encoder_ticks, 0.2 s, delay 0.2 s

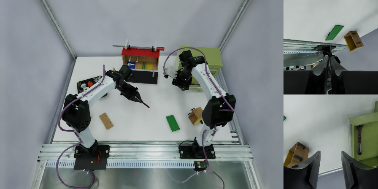R joints 12 102 97 -74 -7 -61, 351 -235 174, 18 15 -97, 95 -28 13, 42. L joints -31 100 82 -57 26 -81, 262 26 155, -2 -50 -87, 73 -60 33, 6. Camera -174 2 951, 51 1 -86, 1 -100 -1
2188,3211,3156,1208,1970,1356,42,1691,3191,2985,1395,2345,1129,6

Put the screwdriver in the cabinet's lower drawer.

2302,3090,3049,1295,2008,1550,42,1675,3155,2970,1421,2390,1141,0
